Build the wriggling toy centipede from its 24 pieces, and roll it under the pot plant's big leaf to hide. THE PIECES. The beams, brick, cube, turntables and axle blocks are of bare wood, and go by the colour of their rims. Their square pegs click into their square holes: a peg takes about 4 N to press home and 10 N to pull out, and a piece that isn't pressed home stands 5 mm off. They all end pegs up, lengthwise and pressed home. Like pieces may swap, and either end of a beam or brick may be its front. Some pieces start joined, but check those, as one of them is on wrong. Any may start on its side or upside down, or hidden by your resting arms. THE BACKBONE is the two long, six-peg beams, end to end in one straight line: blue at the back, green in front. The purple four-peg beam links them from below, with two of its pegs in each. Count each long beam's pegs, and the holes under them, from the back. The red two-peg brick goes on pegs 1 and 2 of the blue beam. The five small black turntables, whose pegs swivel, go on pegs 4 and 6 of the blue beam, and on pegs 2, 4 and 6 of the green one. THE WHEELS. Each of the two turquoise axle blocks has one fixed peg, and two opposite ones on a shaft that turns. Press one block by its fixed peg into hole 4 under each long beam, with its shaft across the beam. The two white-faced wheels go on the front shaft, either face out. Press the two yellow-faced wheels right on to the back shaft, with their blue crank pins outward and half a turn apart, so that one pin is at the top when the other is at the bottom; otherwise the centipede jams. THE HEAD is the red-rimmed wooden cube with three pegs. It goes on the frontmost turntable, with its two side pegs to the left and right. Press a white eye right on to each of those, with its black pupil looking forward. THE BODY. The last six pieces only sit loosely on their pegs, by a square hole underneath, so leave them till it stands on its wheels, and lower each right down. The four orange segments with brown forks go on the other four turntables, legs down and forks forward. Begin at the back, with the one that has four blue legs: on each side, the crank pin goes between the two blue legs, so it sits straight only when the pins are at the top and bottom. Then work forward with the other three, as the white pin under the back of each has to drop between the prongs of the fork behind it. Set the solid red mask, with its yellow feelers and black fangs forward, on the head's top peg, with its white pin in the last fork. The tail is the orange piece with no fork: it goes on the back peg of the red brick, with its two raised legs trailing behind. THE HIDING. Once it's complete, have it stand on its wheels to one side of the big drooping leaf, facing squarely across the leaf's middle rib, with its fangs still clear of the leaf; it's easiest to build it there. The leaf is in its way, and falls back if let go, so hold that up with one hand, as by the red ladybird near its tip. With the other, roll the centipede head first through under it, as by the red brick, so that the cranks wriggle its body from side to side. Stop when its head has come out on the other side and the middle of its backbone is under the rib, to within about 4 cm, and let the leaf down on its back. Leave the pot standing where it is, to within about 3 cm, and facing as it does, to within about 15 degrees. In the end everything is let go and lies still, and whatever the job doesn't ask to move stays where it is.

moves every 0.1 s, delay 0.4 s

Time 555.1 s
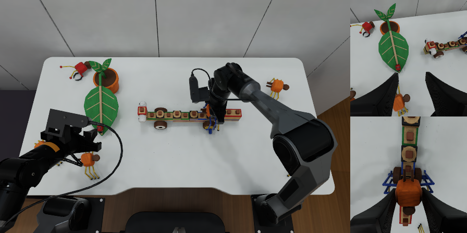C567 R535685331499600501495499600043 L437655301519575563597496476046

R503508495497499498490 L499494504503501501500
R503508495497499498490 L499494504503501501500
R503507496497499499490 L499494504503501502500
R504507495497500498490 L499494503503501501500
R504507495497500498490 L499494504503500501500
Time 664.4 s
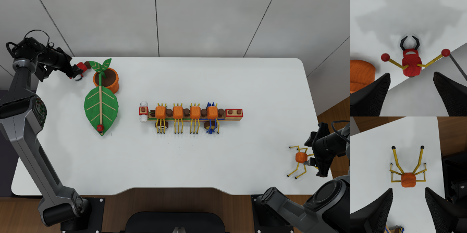C567 R612681291498600501472500404058 L400695385528589535433492574073

L505507503
L504506503
L503506504500502501500
L504507504
L504508504499501501500
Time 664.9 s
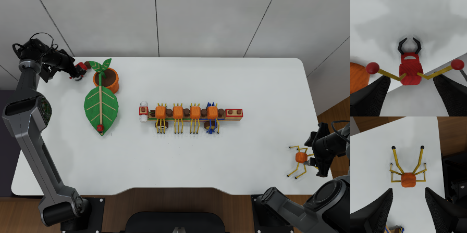C567 R612681291498600501472500404058 L401700386529590534431495573073

L504506502
L504503501
L503501500
L502500500
L502500500
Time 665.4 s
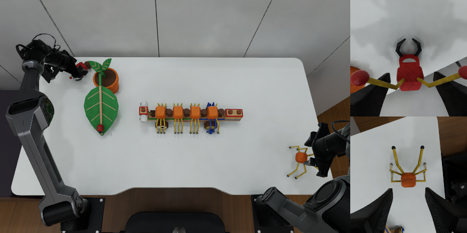C567 R612681291498600501472500404058 L401702388529589534431495572073

hold
hold
hold
hold
hold
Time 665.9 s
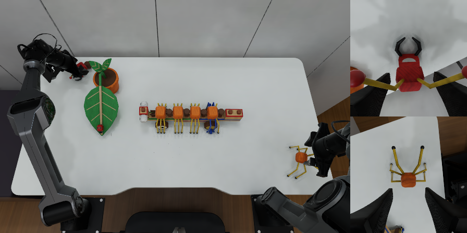C567 R612681291498600501472500404058 L401702388529590533431495573073

hold
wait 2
L500500500500500500460
L500500500500500500460
L500500500500500500460
L500500500500500500460
